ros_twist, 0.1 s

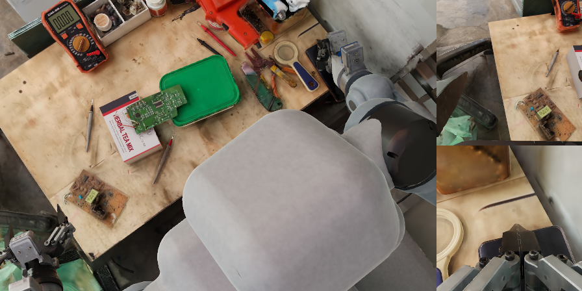R 276 -442 15, 68 -22 -70, -31 -95 0, 0. L 301 334 259, 79 -21 -58, -24 -97 2, 101. Camera 52 57 1368, 12 -9 -99, -61 -79 0

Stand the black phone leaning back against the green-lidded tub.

right_twist: {linear: {x: -0.002, y: 0.002, z: 0.072}, angular: {x: 0.00, y: 0.03, z: 0.01}}
right_gripper: {position: 0.000}
left_twist: {linear: {x: 0.000, y: 0.000, z: 0.000}, angular: {x: 0.00, y: 0.00, z: 0.00}}
left_gripper: {position: 0.101}
